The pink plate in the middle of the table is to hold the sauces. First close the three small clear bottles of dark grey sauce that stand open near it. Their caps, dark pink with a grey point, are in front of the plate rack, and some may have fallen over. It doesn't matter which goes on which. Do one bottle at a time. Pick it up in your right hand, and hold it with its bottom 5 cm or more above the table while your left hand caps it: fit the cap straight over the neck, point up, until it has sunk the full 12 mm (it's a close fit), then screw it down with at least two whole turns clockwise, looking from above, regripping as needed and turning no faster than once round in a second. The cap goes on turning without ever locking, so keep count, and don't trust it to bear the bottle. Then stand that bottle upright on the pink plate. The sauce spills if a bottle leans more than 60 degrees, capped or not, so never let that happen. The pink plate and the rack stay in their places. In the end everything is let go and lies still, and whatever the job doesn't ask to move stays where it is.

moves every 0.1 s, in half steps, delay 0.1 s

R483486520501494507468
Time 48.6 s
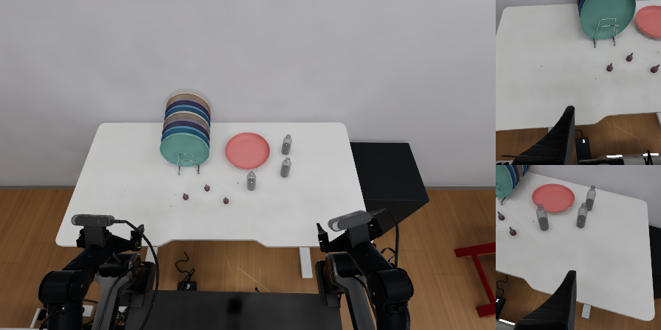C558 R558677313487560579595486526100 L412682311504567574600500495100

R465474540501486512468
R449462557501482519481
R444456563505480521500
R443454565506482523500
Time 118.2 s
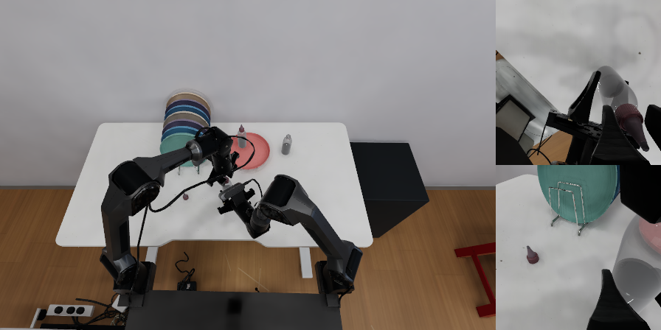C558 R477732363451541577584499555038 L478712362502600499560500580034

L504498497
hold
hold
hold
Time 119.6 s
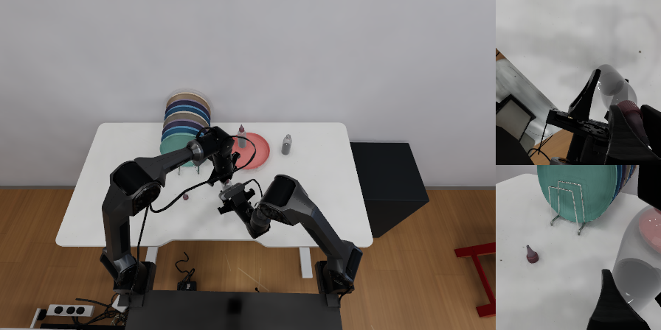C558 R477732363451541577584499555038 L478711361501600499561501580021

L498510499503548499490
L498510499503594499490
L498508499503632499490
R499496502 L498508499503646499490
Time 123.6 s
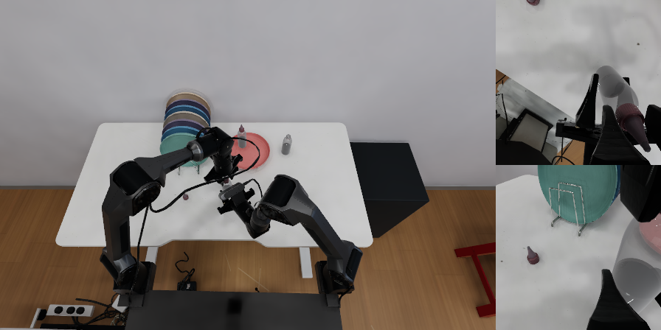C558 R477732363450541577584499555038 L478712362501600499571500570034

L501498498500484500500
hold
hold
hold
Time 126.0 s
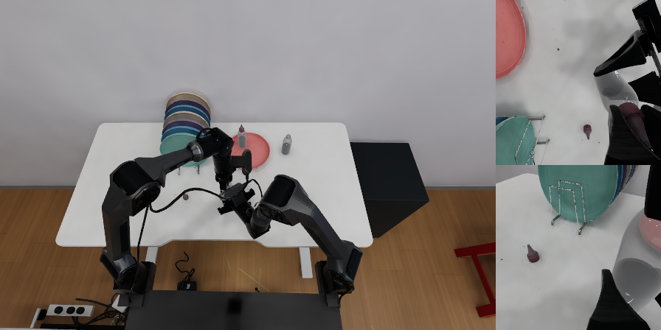C558 R477732363450541576584499555038 L478712363499600498492498400021

L497504501501648498490
L498504504501648498490
L498504504501648498490
L498498504501598498514
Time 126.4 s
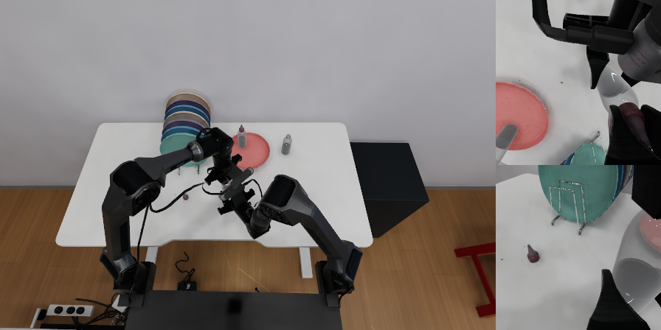C558 R477732363450541576583499555038 L479712362499600498421498439021

L499492502501552498514
L499486502500514500523
L499480502498504499515
L499452502502502496507
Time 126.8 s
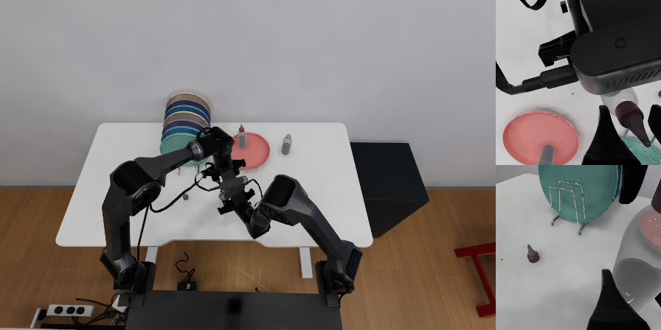C558 R477732363450541576583499555038 L479711362499600499405499468044

L499424502506502494500
L499392502515500485500
L499372502521500477500
L500408500517500482500
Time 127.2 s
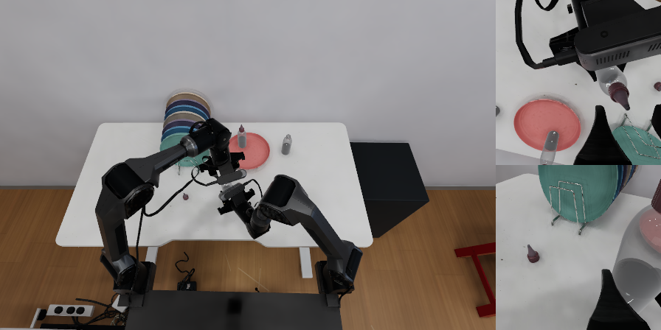C558 R477732363450541576583499555038 L479699363503600503406504467047

L503452499509502491500
L504488497
L502500496
hold
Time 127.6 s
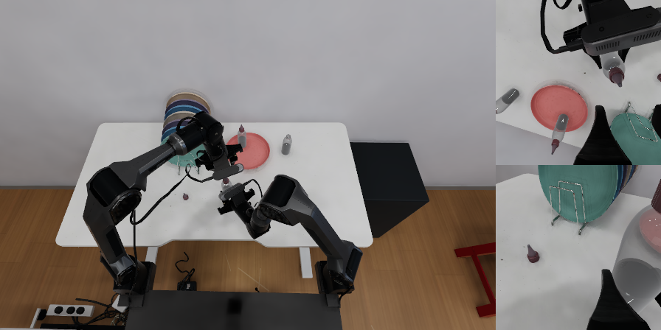C558 R477732363450541576583499555038 L479690363509599509406511468047

hold
hold
R503500529502494501490 L495510504496484498500
R507502558502486501490 L490518510495468497500
R510504580501480498490 L485526515493454496500
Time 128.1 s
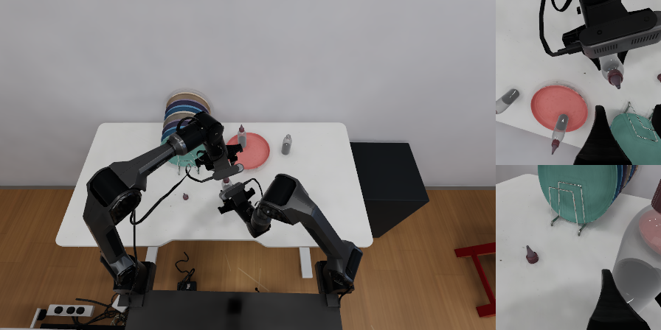C558 R477732366449540576583498556038 L479690363509599509407511466047

R510512583499476497490 L483536516493448496500
R509518577497472496490 L482540517493446496500
R510522575497472496490 L482540517493446496500
R511524574496472495490 L483538516493446496500
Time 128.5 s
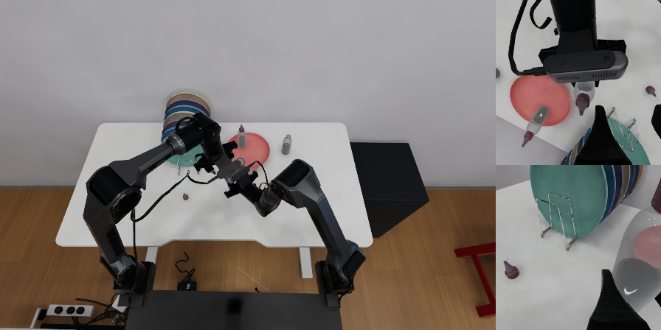C558 R479731381441538571576498565038 L476694365507599508419511442047

R511524574497472494490 L483538516496446495500
R511524574497472494490 L483538516496446495500
R512524575497474494490 L482538517496446495500
R512524575496474495490 L480538517495446497500
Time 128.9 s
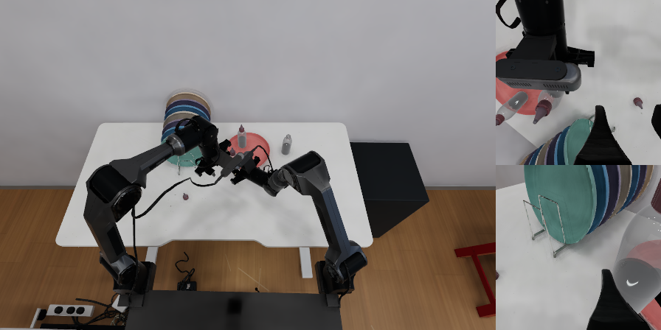C558 R481732395431538562566498575038 L473699367506600507438510422047

R514524576496474495490 L480538517495446497500
R515524574496474495490 L478538516495446497500
R516526572497476494490 L478538516496448495500
R511524547497484494490 L483528511497462496500
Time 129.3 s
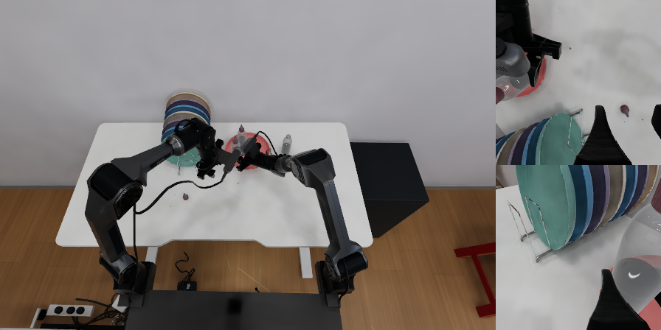C558 R483733409423538552555498584038 L469703369505600506463508407047

R510536537497488494490 L483528511497462496500
R507544533496490495490 L485528510496460498500
R505542525496492495490 L486526509496466498500
R506544514495498497490 L486528509496466498500
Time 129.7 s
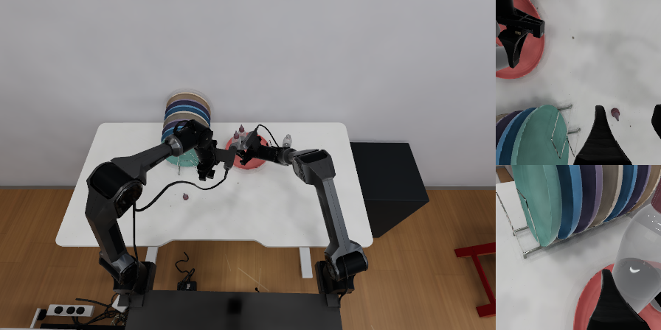C558 R483737416419538545548497588038 L467706370505600506482507402047

R504542509 L485528508499466497500
R503542506 L485526508499466497500
R503532504 L489522508499476497500
R503526504 L491518509499478497500
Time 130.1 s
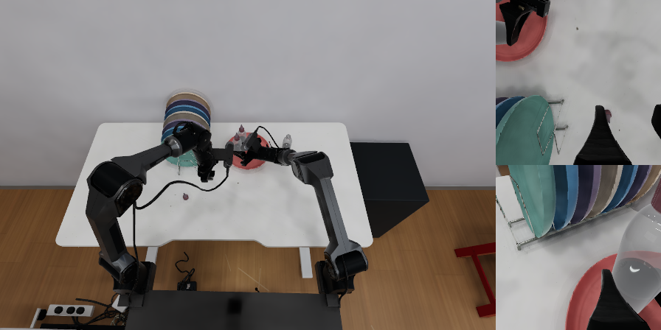C558 R484742417419540544547499588038 L465709370504600505498506400047

R502522505 L489518508498480499500
R502524505 L489520508498478499500
R502526505 L488520505498478499500
R500526504 L488520505499476497500
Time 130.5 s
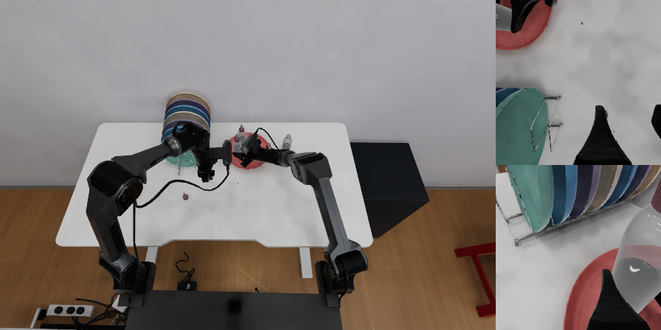C558 R484745417419540544547499588038 L463711371504600505508505400047

R501520503 L490518506499482497500
R501514503 L494514506501488498500
R501508503 L497510505501492498500
R501506503 L498510504
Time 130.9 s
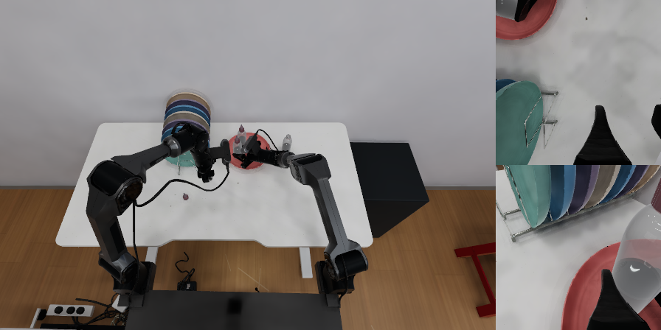C558 R484747417420540544547499588038 L462712371504600505515504401047

R501506503 L498510504
R502506501 L498510504
R502506501 L496508503
R500506500 L497506501
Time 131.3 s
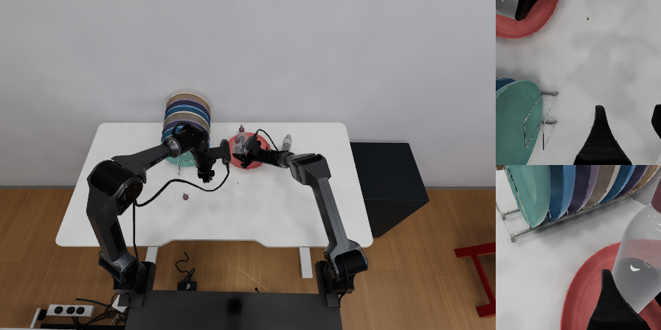C558 R484747417420540544548499588038 L462713371504600505517505402047

hold
hold
hold
hold
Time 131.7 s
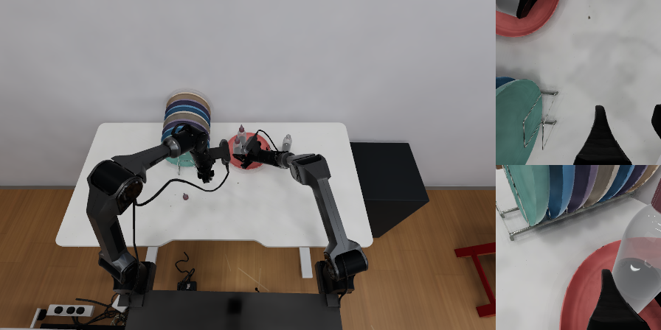C558 R484748417420540544548499588038 L462713371504600506518505402047

R500500500501498498519 L493508501498484499500
R502500501501498498519 L486518504496468498500
R500500500500498500516 L480524503496456498500
L478526504496452498500
R523490487 L478526504496450498500
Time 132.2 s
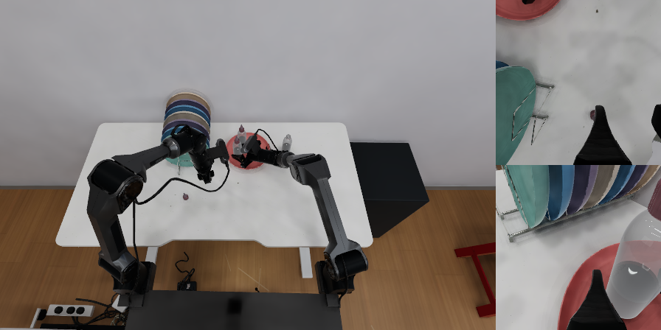C558 R484747418420540544547498588055 L460716371504600505534503406047

R543476475 L478526504496450498500
R561464467 L478524502496450498500
R567458468501502498500 L478524502496450498500
R569464464503504499513 L478524502496450498500
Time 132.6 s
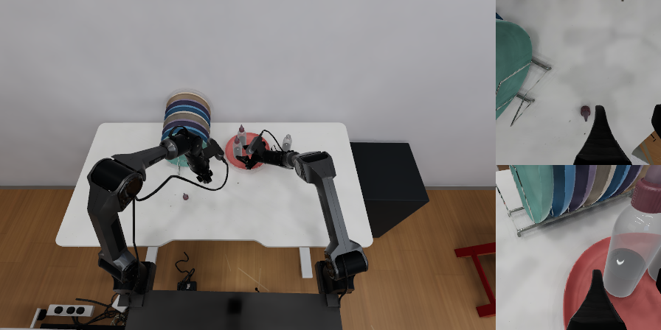C558 R490745414420541544548500588055 L455720372503600504559501419047

R571474461503506499513 L478524502496450498500
R573484462502514501507 L478524499498450499500
R574490462502518501500 L478524499498450499500
R577494471502524501500 L478524499498450499500
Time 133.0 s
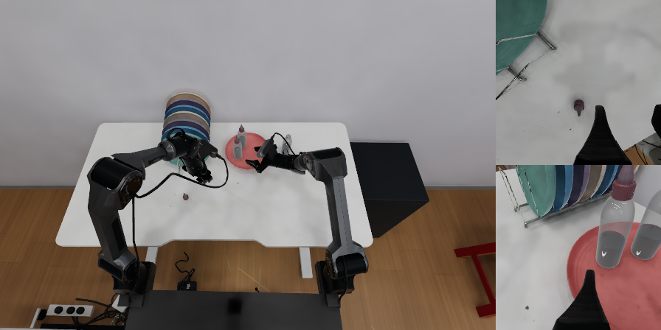C558 R501741407422541547551499586067 L452724371503600503579500439047

R579496474502526501500 L477524501498452499500
R583498485502530501500 L475524500498452499500
R584498490504530502500 L475524500498452499500
R586498500504532502500 L476524499498450499500
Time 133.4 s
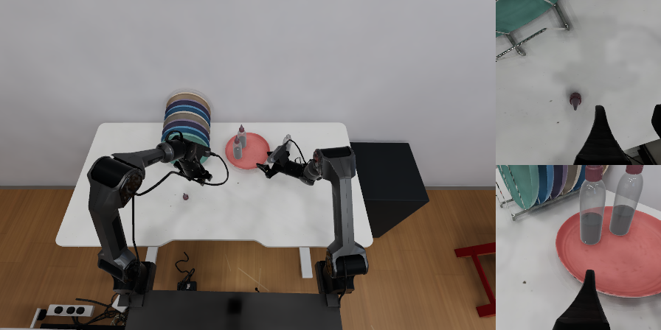C558 R514742403429541558563499578067 L448728370502600502593499463047

R586498505502532501500 L477522497498450499500
R585498516502532501500 L475522496498450499500
R584498522502532501500 L475522496498450499500
R580500529502530501500 L475522496498452499500
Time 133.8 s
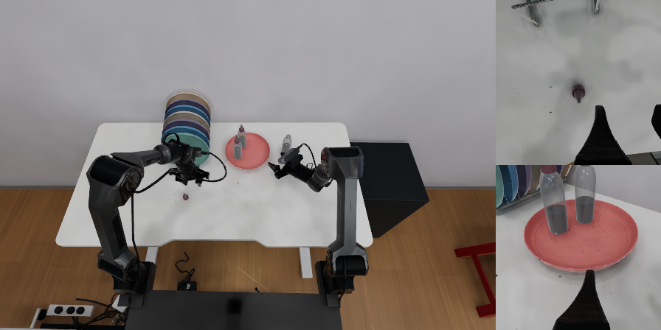C558 R527742405441541569575499566067 L444732369502600502600498491047

R578502532501530503500 L476522494498452499500
R572506536499526502500 L478522495498454499500
R563508538499524502500 L480518494498458499500
R550508533497520501500 L486514497499466502500
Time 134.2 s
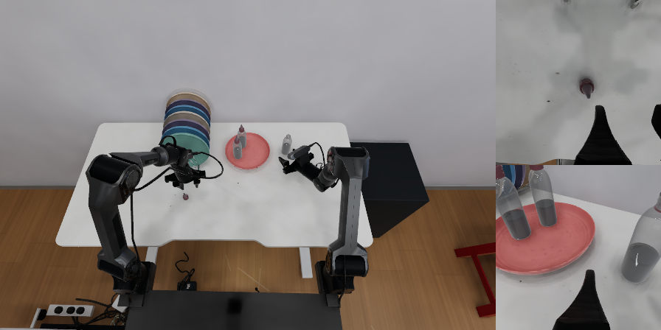C558 R539742411452539578585498553067 L440736368502600501598498518047

R531510519497512501500 L485516494497462501500
R517512507496508500500 L480518494497458501500
R509512500 L485514494500470500500
R506510497 L485512494500472500500
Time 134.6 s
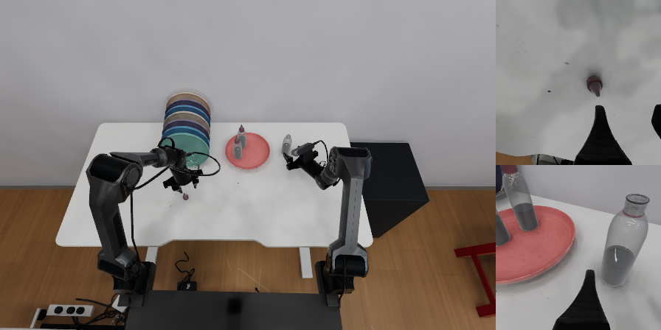C558 R543742414456539581588498548067 L438738367501600500592499539047

R504510497 L485512494500472500500
R504510497 L484512496500470500500
R504508497 L488508496499480502500
R502506496 L490508497499482502500
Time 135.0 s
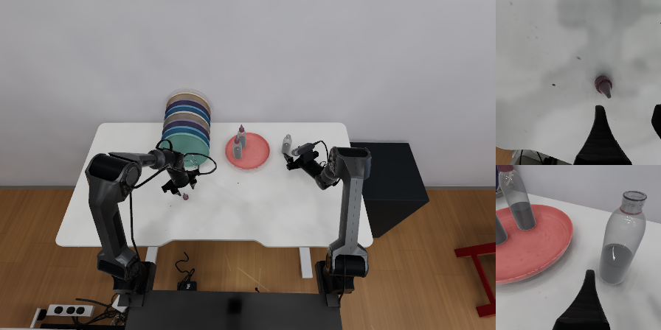C558 R544742414457540581588498547067 L436740366501600500584499554047

L489508494499480502500
L486510492499476502500
L487510495499478502500
L490508497500488500500
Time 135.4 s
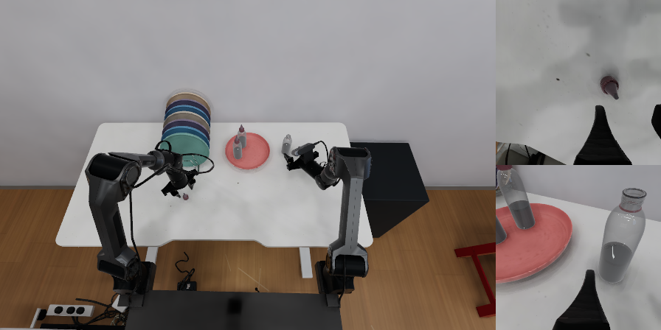C558 R544743414458540581588498547067 L435741365501600500577499564047

L494504499
L496502500
hold
hold
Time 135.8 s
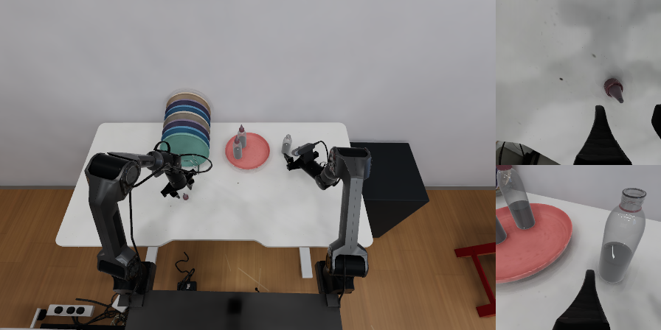C558 R544743414458540581588498547067 L434742365501600500574499567047

hold
R491510518 L497520501
R483516532 L496538503
R482514538 L496540503
R479508539 L496538503
R481504535 L497530501
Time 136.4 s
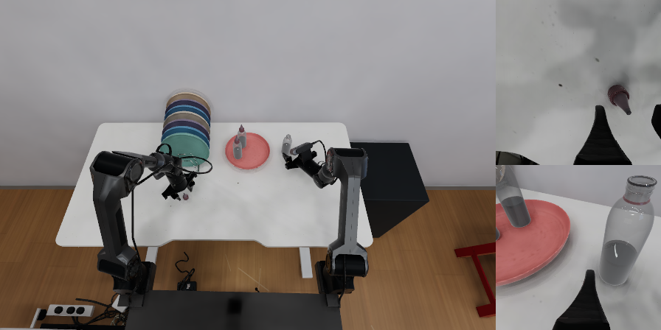C558 R543746417458541581589499546067 L433747365501600500574499568047

R483504532 L499528502
R483502527 L499522502
R487500525 L499518502
R488500523 L499516502
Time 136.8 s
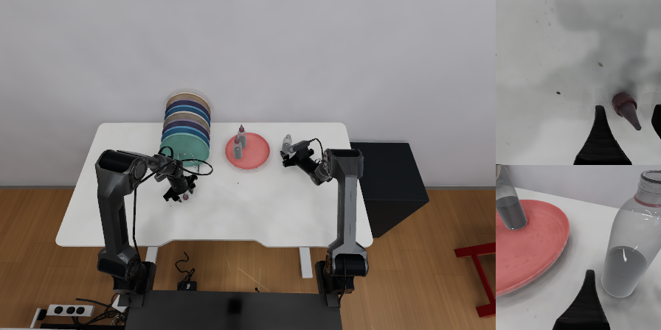C558 R541748421458542581589499546067 L433752365501600500574499568047

R488498523 L499516502
R486498522 L499516502
R487496520 L499514502
R492494516 L499508502
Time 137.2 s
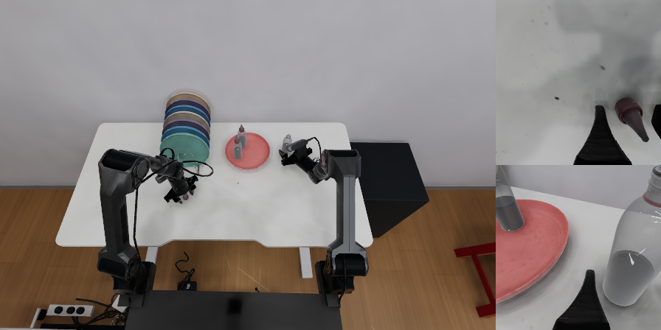C558 R540749424458542581589499546067 L433755365501600500574499567047

R493494512
R494492511
R495492509
R495492509
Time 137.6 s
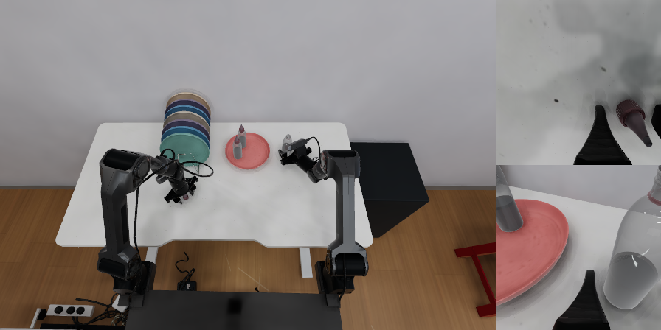C558 R540750424458542581589499546067 L433755365501600500574499567047

R495490509
R494492506
R495494504
R496496503
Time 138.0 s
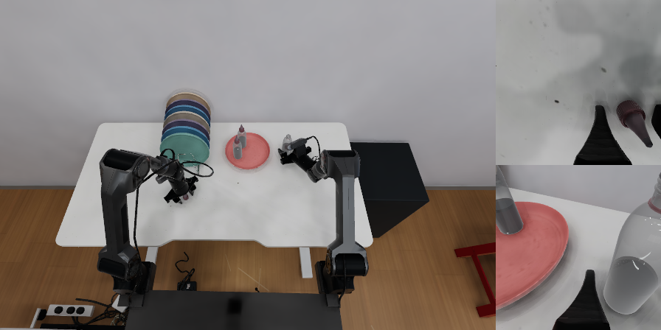C558 R539749425458541581588499547067 L433755365501600500574499567047

hold
hold
hold
R502498501502500501460 L499500502499500502460
R502498501502500501460 L499500502499500502460
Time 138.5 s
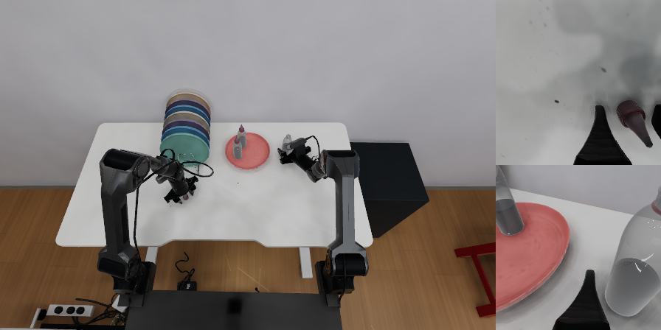C558 R539749425458541581588498547060 L433755365501600500574500567040

R500498500502500501460 L500498500500500500467
R500498500502498501463 L501498503500498500480
R500498500502498501463 L502498501500498500480
R500498500502498501463 L502498501500498500480
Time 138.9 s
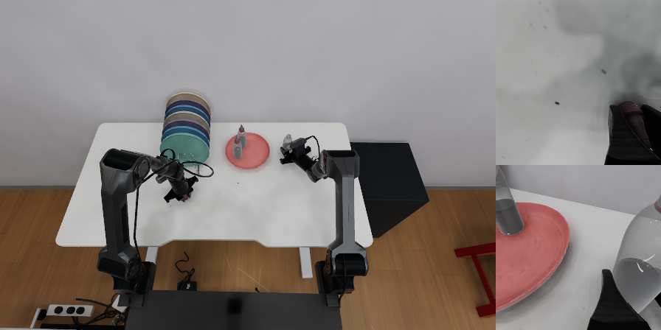C558 R539749425458541581588498547037 L433755365500600500575500566021

R498470499 L500478500
R496440498 L500458500
R489424483 L503440499
R481420467 L505434498
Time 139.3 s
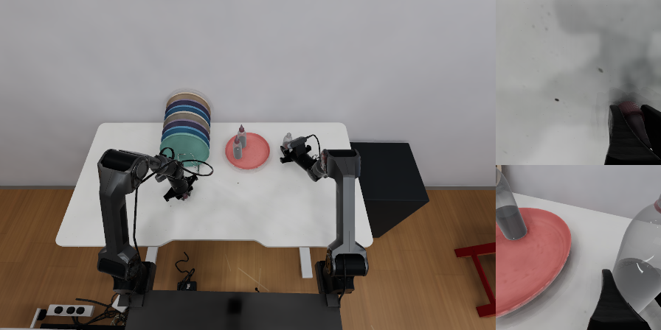C558 R538745425457540581588499547037 L433752366500600501574499567021

R468446445 L511436501501496498490
R457470432 L519436503501492498490
R453484427498502499490 L531440505504488497490
R452484429 L539442507505484496490
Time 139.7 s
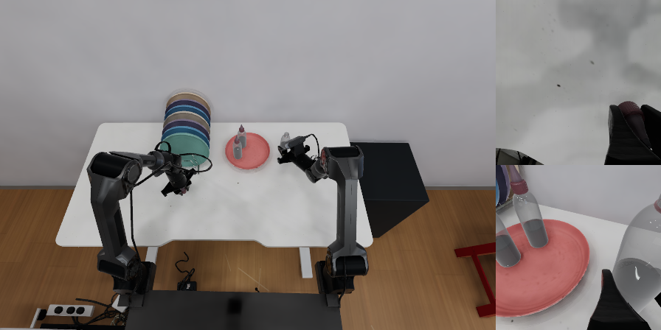C558 R533737417457541580588500547037 L434743367500600502573498569021

R450482433 L545446508506482494490
R449482434 L548448507505480491490
R446482435 L549450506505478491490
R445482437 L550450504505478491490
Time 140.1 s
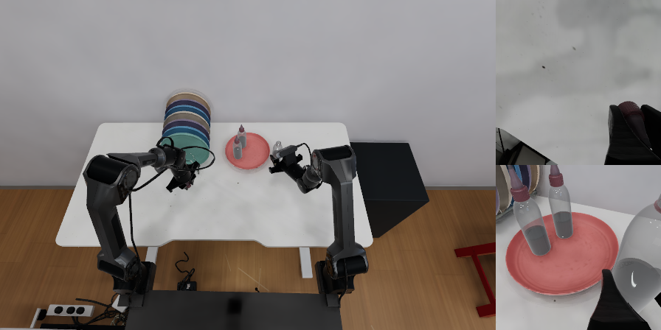C558 R524737405458542580589501546037 L440735369503600506565494575021

R442482438 L550450504505478491490
R442482439 L551450502505480491490
R441484441 L550448499503480490490
R440486443504502500490 L551448498504480488490
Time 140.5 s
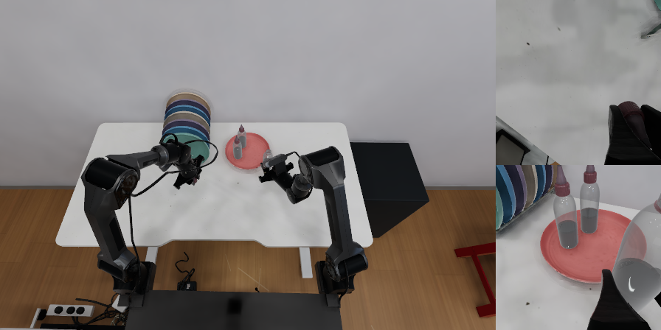C558 R514735395458542580588500547037 L447728371506599510556489582021

R439486445 L550448495502480488490
R438484447 L549448492502480488490
R437484448503504499490 L548446491502480488490
R436486450 L549446490502480488490
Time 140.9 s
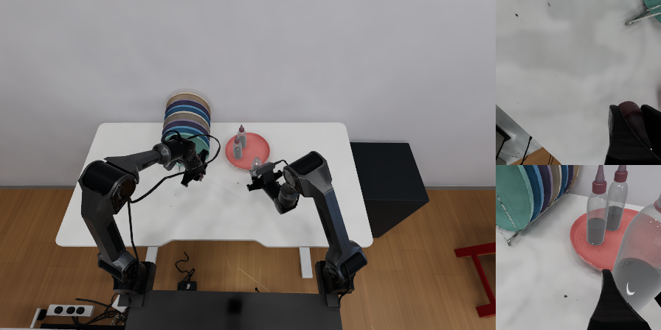C558 R503735386458541581589500546037 L455720371510599513546484588021

R434486454 L548446487502482488490
R432488457 L546446486499482488490
R429488462 L545444483499482488490
R427490463 L546444481500482487490
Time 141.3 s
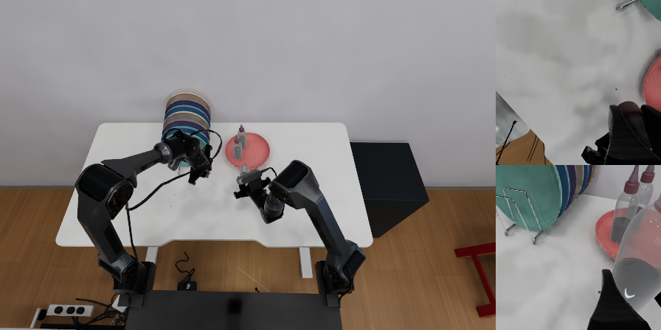C558 R491733378459540582589499545037 L461713370514598516535480592021

R451494476 L533460486500488491490
R457496479 L531464485498490490490
R460500481497502496490 L526466485498490490490
R457502479 L529464484498490490490
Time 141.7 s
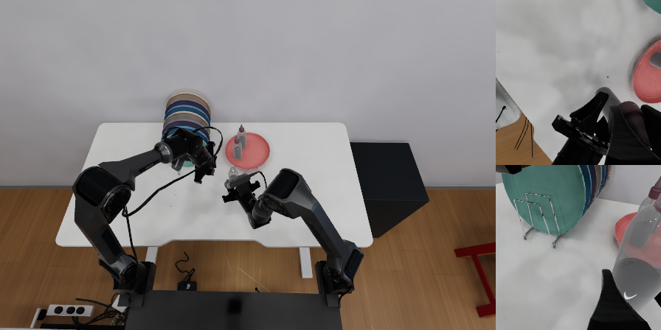C558 R482732374459539582589499545037 L466707369517597517527478594021

R468504483 L524472485499494493490
R475506487 L518486487498496495490
R479506489 L513496489
R477506488 L512500490500498496490
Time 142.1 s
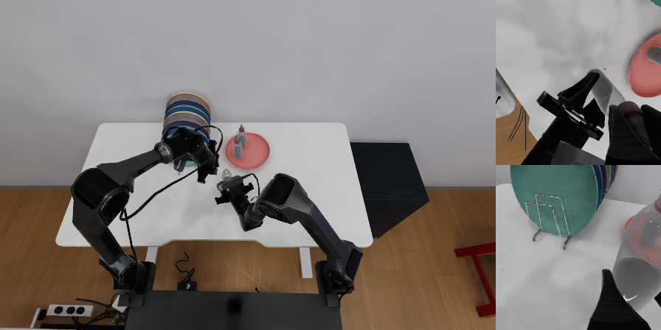C558 R476731372460540583590500544037 L469704368519596518522478595021

R479506489 L510502490
R481504490 L510504490499498497490
R482504491 L512504490
R482504491 L512506490500498496490
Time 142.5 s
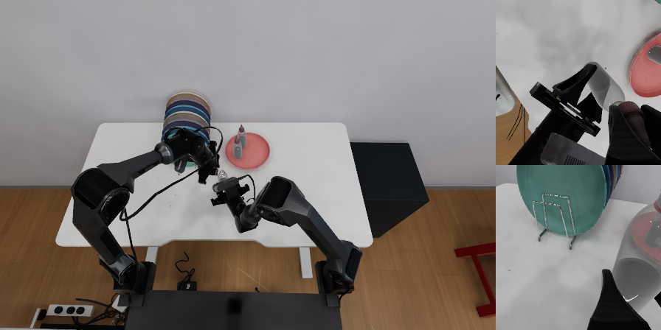C558 R473731371460540583590499544037 L470705368519596518521478595021

R482504491 L512508490
R489506492 L509506491
R494506494 L509502491
R497506496 L506502492
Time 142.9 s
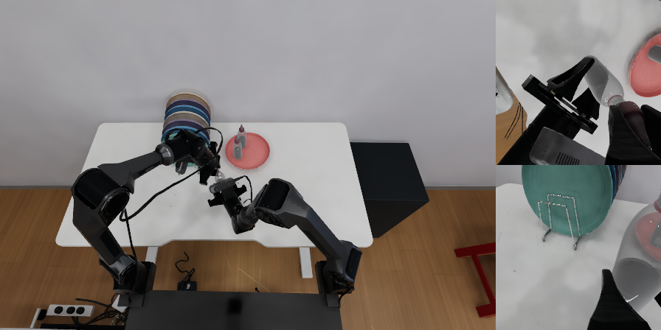C558 R471731370460540583590499543037 L470705367520596519520477595021

R499504497 L506502492
R499504497 L506502492
R499504497 L506500494
R499504497 L505500496
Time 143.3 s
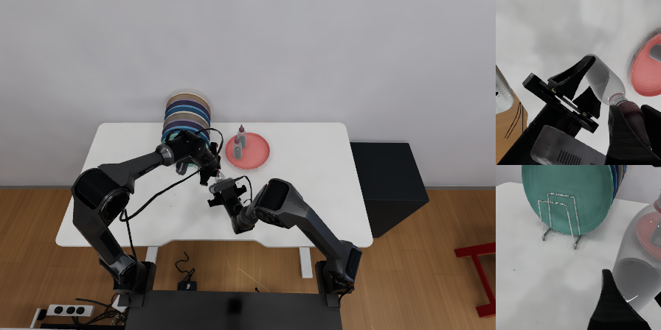C558 R471732370460540583590499544037 L471706367520596518520478595021

hold
hold
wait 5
L495508497
L489514492
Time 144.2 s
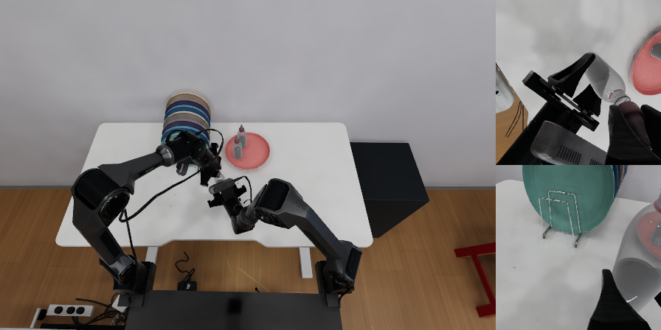C558 R470732369460541582590498544037 L471706366521596518520478595021

L490520493
L496522500
L501518507
L503516511
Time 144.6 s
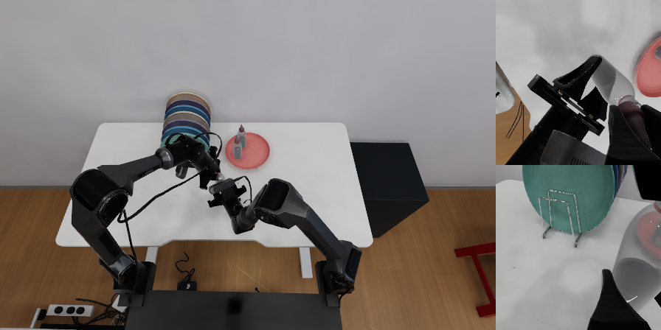C558 R470732369460541582590498544037 L470708365521596519519477595021

L506516510
L506516510
L510510512
R499494502 L511508513
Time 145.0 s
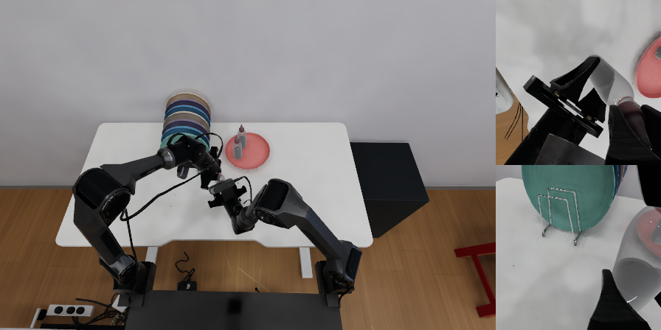C558 R471733369461542582590498544037 L471710366521596518519477595021

R497494501 L511506513
R497492501 L510506510
R497492501 L507506508492502507490
R497494501 L504506505485502515490
